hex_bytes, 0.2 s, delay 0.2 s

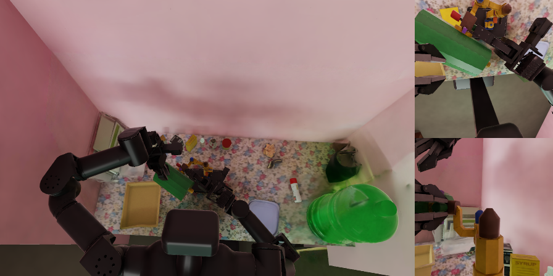R -84 1161 321, -82 0 58, 2 100 2, 17. L -181 1052 279, 25 85 -46, -15 -44 -89, 23. Camera 1399, 0 92 40, 100 -1 0

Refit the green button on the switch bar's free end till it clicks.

8487FB87A7E7945804FFF800800800800800800C92
